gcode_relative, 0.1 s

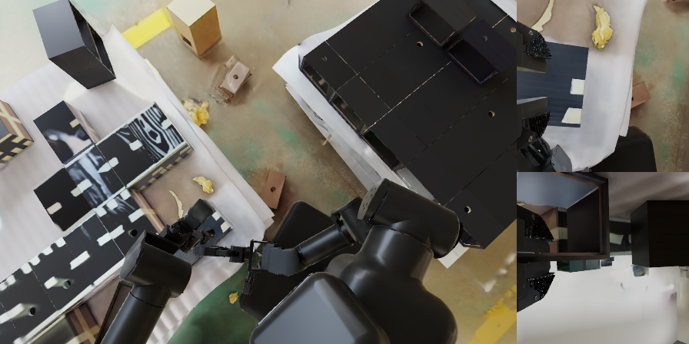R 358 102 106, 90 44 0, 0 0 100, 10. L 376 16 176, -5 -25 -97, -98 18 0, 30. Camera 227 -84 1056, 10 -16 -98, -86 -51 0

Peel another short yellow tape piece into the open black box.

T1 G91 G1 X0.0 Y0.0 Z0.0 A0.0 B0.0 C0.0 S0.0
T2 G91 G1 X-1.3 Y-10.7 Z-12.1 A0.3 B-0.2 C-0.9 S29.0
